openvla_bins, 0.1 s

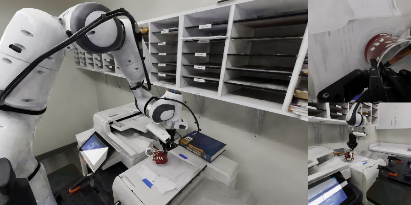R 60 264 808, -9 91 39, -62 -36 69, 6. Camera 616, -1 -94 -33

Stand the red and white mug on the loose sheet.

128 130 129 128 129 128 2
